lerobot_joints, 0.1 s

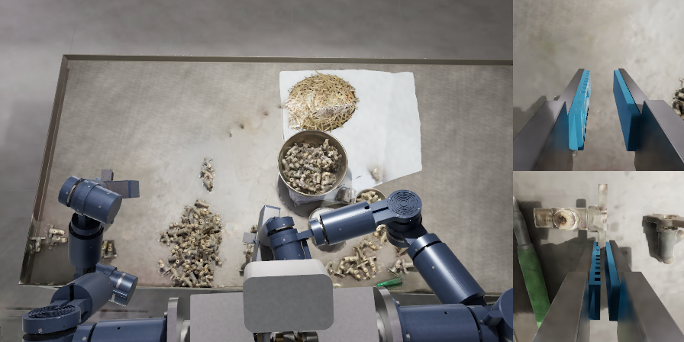R joints 156 -109 -12 80 65 -74 -154, 251 38 39, 3 17 -98, 98 -21 -1, 4. L joints -107 -88 113 -133 -3 132 -26, 398 409 158, 30 -2 -95, 1 -100 2, 16. Camera 21 34 1329, 33 0 -94, -4 -100 -1
{"right_j1.pos": 156.5, "right_j2.pos": -109.3, "right_j3.pos": -11.9, "right_j4.pos": 79.9, "right_j5.pos": 64.8, "right_j6.pos": -73.5, "right_j7.pos": -154.2, "right_grip.pos": 4, "left_j1.pos": -107.1, "left_j2.pos": -88.1, "left_j3.pos": 113.2, "left_j4.pos": -132.8, "left_j5.pos": -3.1, "left_j6.pos": 131.7, "left_j7.pos": -26.1, "left_grip.pos": 18}

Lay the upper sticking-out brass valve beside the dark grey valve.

{"right_j1.pos": 152.3, "right_j2.pos": -108.1, "right_j3.pos": -11.2, "right_j4.pos": 78.7, "right_j5.pos": 61.4, "right_j6.pos": -74.5, "right_j7.pos": -156.4, "right_grip.pos": 0, "left_j1.pos": -107.1, "left_j2.pos": -88.1, "left_j3.pos": 113.2, "left_j4.pos": -132.8, "left_j5.pos": -3.1, "left_j6.pos": 131.7, "left_j7.pos": -26.1, "left_grip.pos": 17}
